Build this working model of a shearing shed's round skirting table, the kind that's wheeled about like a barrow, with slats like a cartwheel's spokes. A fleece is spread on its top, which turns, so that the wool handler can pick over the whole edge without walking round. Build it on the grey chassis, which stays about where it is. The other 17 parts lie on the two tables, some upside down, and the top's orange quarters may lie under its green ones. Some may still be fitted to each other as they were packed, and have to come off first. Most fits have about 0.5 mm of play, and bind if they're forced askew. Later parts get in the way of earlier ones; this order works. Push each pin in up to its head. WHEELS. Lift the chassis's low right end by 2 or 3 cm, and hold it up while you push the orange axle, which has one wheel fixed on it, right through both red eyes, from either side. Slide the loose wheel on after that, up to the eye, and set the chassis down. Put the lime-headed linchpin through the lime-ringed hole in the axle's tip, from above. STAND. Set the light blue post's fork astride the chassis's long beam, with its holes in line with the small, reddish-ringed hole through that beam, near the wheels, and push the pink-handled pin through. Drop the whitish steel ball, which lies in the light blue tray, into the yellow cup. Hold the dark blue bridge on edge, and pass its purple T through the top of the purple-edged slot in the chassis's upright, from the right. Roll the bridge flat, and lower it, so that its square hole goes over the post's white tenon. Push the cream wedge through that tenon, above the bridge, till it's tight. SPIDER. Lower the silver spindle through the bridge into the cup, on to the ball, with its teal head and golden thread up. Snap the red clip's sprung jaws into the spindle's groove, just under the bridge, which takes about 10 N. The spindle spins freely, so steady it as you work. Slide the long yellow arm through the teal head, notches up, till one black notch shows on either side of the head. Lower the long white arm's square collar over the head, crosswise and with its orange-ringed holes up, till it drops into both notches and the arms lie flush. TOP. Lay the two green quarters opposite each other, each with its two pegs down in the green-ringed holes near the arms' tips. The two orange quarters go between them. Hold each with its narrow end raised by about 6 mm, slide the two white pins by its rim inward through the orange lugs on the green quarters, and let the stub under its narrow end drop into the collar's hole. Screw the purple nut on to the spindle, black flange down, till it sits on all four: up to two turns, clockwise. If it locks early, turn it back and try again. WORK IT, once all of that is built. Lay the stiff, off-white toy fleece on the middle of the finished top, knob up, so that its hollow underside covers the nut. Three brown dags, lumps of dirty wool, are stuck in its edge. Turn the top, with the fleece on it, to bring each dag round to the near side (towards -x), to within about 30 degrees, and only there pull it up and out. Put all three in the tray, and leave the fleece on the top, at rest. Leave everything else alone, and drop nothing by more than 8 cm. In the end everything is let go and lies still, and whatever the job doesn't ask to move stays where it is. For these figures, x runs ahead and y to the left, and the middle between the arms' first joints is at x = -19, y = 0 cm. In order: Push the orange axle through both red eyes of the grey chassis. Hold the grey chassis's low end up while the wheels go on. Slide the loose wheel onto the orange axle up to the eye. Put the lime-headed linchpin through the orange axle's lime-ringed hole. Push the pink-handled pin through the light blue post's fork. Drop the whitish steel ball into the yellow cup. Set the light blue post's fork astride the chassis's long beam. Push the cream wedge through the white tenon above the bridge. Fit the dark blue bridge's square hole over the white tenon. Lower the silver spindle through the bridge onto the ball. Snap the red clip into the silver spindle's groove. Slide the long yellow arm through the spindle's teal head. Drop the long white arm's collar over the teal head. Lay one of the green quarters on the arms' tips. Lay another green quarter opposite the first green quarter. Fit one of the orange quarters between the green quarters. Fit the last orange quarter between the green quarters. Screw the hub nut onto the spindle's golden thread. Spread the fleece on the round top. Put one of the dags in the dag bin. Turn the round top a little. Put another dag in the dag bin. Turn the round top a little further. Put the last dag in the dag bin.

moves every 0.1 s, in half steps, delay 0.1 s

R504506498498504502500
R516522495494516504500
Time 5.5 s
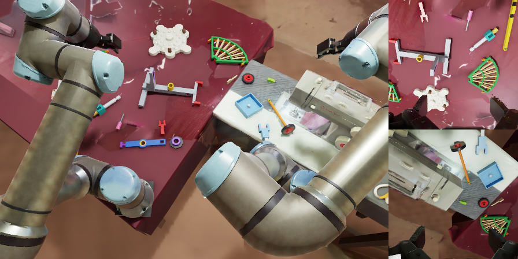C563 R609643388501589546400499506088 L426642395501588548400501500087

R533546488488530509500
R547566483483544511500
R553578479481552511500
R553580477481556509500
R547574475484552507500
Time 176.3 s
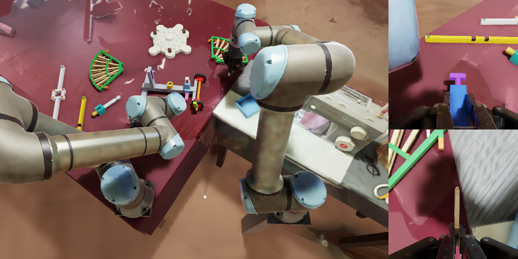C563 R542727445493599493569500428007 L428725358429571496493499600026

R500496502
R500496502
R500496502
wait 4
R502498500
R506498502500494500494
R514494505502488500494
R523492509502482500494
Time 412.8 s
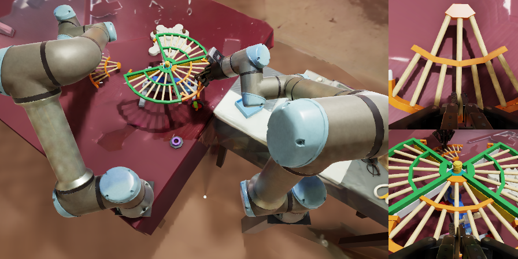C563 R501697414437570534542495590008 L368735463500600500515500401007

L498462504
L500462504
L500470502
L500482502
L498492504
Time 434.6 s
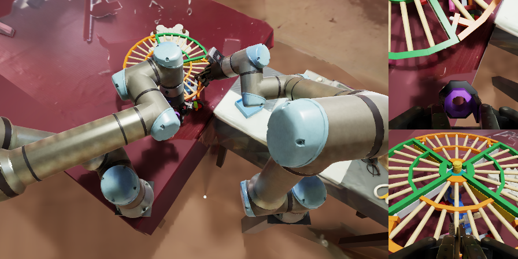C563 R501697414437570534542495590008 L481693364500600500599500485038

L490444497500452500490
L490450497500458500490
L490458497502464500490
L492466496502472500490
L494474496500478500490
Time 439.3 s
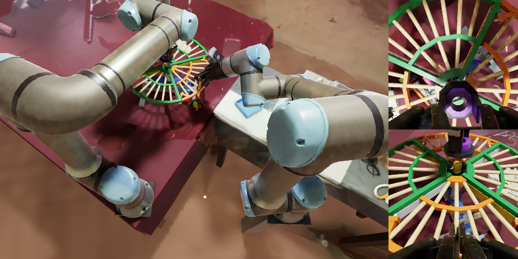C563 R501697414437570534542495590008 L470682430498600503431497573038

L500510500
L500510500
L502510500502500502490
L500510500
L500508498
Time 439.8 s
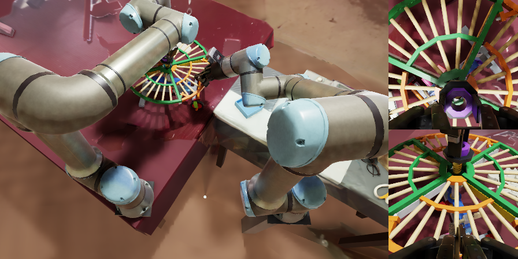C563 R501697414437570534542495590008 L470685430497600503432496573038

L500504498
L500504498
L500504500
hold
L500504500
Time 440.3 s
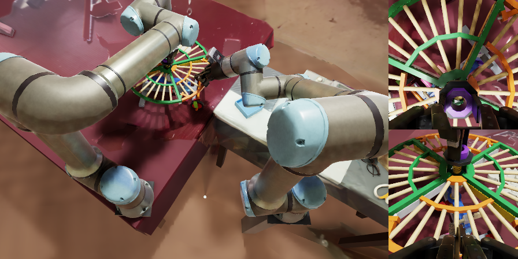C563 R501697414437570534542495590008 L470686429497600504432495573038

L500506500
L500508500
L500508500
L500506500
L500506500
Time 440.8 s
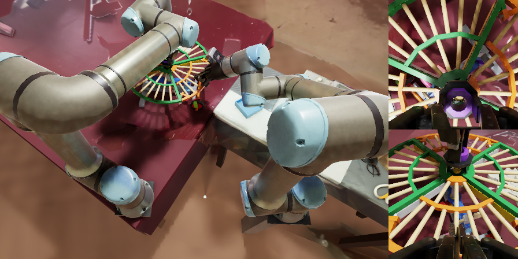C563 R501697414437570534542495590008 L470687430497600504432495573038

L500506498
L500506498
L500502498
L500500500
hold
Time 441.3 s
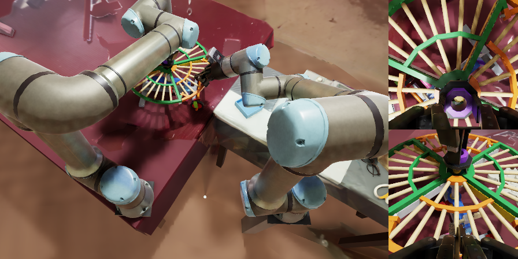C563 R501697414437570534542495590008 L470688429497600504432495573038

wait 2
L500502500
L500504498
L498506498
L500504500
L500502500
L500504500
L500504500
L500504502
hold
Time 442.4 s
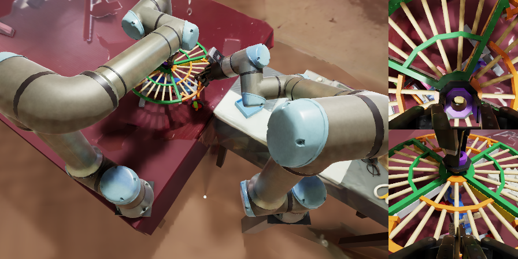C563 R501697414437570534542495590008 L470689429497600504432495573038

hold
hold
L498502500500500502514
hold
hold
L500500500500500500496
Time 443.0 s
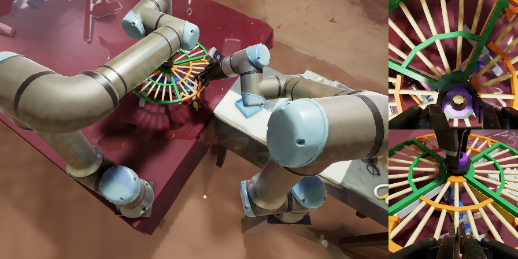C563 R501697414437570534542495590008 L470689429496600504432494573047

L500500500500500500488
L500500500500500500488
hold
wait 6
L500502500500516500500
L500502500498532500500
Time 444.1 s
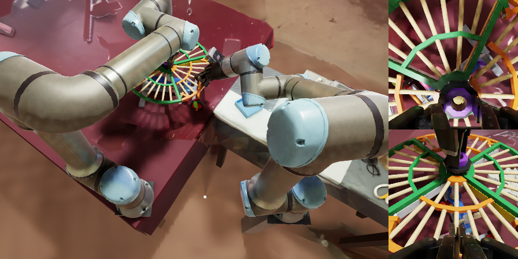C563 R501697414437570534542495590008 L470690429496600504432494573039

L500502500498566502500
L500500500496588504500
L502500500496606504500
L500498498496606504500
L502498500496606504500
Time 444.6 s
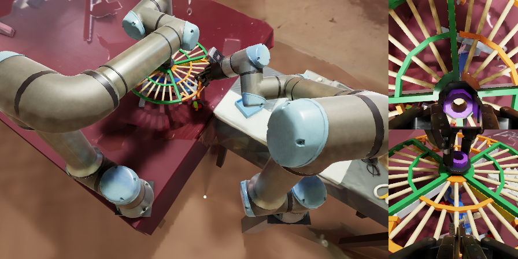C563 R501697414437570534542495590008 L470690429496600504484496599040

L500498500496606504500
L500498500496606504500
L500498502498606504500
L500498502498604504500
L500498502498606504500
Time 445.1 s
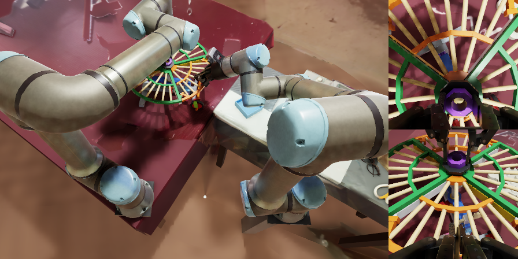C563 R501697414437570534542495590008 L470690429497600504562499578040

L500498500496606504500
L500498500496606504500
L500498500496604504500
L500498502496606504500
L500498502498606504500
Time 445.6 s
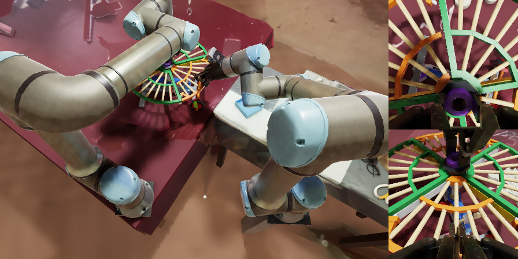C563 R501697414437570534542495590008 L470690429497600504600503507040

L500498502498606504500
L500498500498606504500
L500496500496606506500
L502498500498584504500
L502500500498560502500
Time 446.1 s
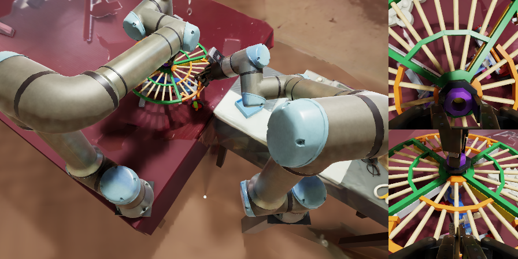C563 R501697414437570534542495590008 L469690429496600504572505431040

L502500502498564502500
L500500500496582502500
L500500500496596504500
L502498500496596504500
L502498500498596504500
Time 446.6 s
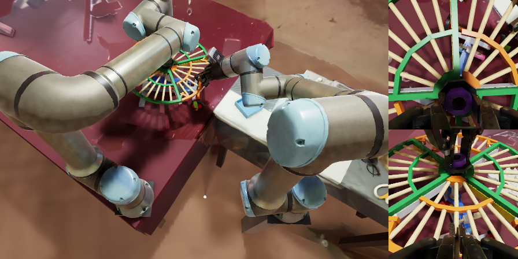C563 R501697414437570534542495590008 L469690429496600504520504402040

L502498500498598502500
L502498502498596502500
L502496500496596502500
L502496500496596504500
L502496500496596504500
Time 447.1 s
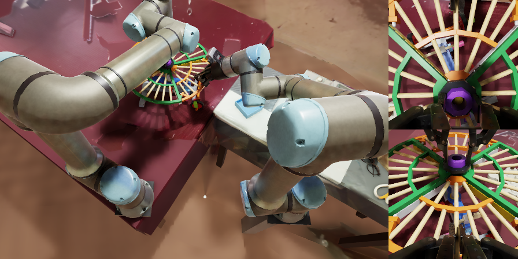C563 R501697414437570534542495590008 L470691429496600504447501415040

L502496502498596504500
L500498502498596504500
L500498502498598504500
L500498502496596504500
L500496502498562502500
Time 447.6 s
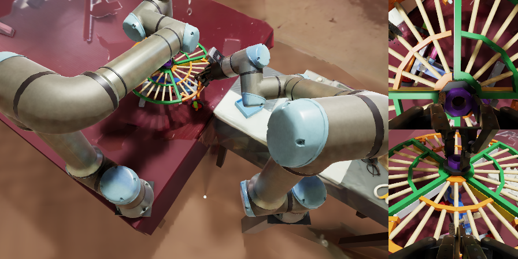C563 R501697414437570534542495590008 L470691429496600504403497475040

L500496502498526500500
hold
hold
hold
hold
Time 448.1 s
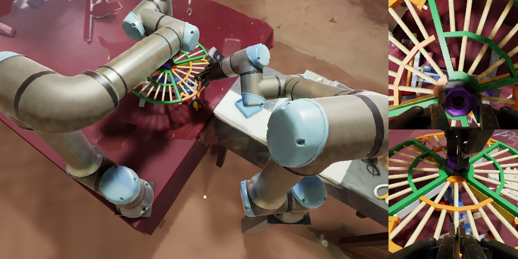C563 R501697414437570534542495590008 L470690429496600504400497494040

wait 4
R500500500500500500514 L500502500500506500500
L500504500500512500500
L500506500500518500500
R500500500500500500493 L500508498500518502500
R500500500500500500489 L500508498500518502500
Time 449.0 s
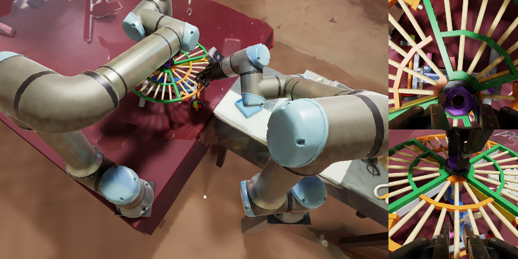C563 R501697414437570534542495590021 L470690430497600504400497501040

R500500500500500500490 L500506498500512502500
L498504498498544502500
L498502498496576504500
L500502498494606504500
L500502498494606504500
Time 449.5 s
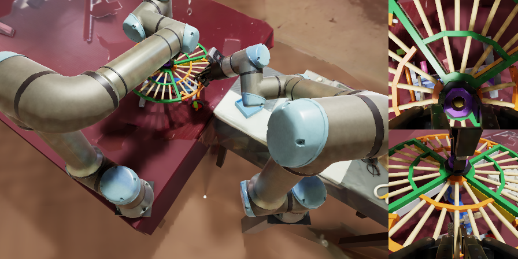C563 R501697414437570534542495590011 L470691429496600504407495536040

L500502500496606504500
L500502500496604504500
L500502500496604504500
L500502498496606506500
L500504498496584504500
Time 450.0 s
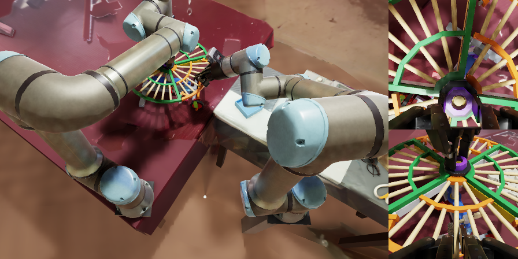C563 R501697414437570534542495590011 L470691429497600504463495593040

L500506498498562504500
L498504498496556502500
L500504500498568502500
L500502500496576504500
L500502500498576504500
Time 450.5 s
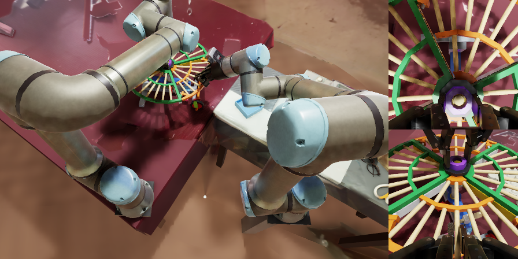C563 R501697414437570534542495590011 L470692429497600504519496598040

L500502498496576504500
L500502498496578504500
L500502498496576504500
L500502500498576504500
L500500500498576502500
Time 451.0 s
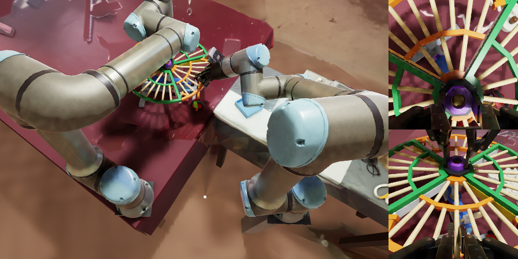C563 R501697414437570534542495590011 L470692429496600504571500571040

L500500500496578502500
L500500498496578504500
L500502500496576504500
L500502500498548502500
L500502498500522502500
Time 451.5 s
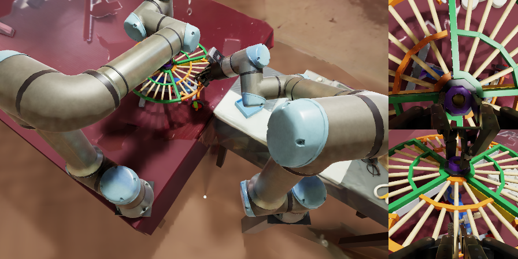C563 R501697414437570534542495590011 L470692430497600504598503520040

hold
hold
hold
hold
L498502500498516500500
L498502500498534502500
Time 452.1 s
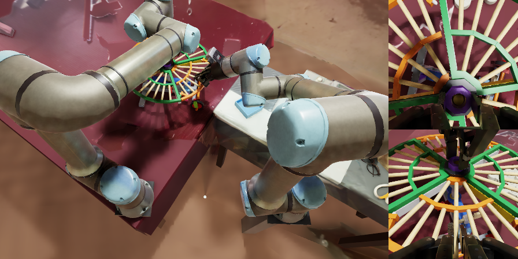C563 R501697414437570534542495590011 L470692429496600505599503513040

L500502500498548502500
L500502500498548502500
L500502498498530500500
L500500498498512500500
hold
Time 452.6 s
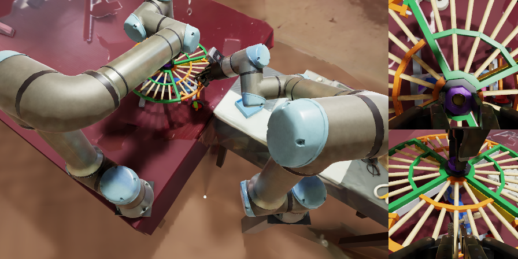C563 R501697414437570534542495590011 L470692429497600504599504485040

hold
hold
hold
L500500502500518500500
L500500500500534502500
L500500500498548502500
